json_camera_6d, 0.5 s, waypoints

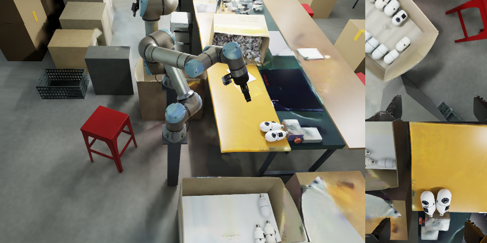R 337 -139 1278, 41 57 71, -6 -76 64, 87. L -358 -851 1974, -28 74 61, -61 35 -71, 88. Camera 1304, 5 -64 -77
{"right": {"position": [0.337, -0.139, 1.278], "rotation": [-0.910, 0.309, 0.278, -0.064, -0.764, 0.642], "gripper": 0.087}, "left": {"position": [-0.358, -0.851, 1.974], "rotation": [0.739, 0.569, -0.360, -0.614, 0.352, -0.706], "gripper": 0.088}}

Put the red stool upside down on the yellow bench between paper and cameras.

{"right": {"position": [0.337, -0.139, 1.278], "rotation": [-0.910, 0.309, 0.278, -0.064, -0.764, 0.642], "gripper": 0.087}, "left": {"position": [-0.512, -0.718, 1.904], "rotation": [0.958, 0.240, -0.155, -0.249, 0.432, -0.867], "gripper": 0.088}}
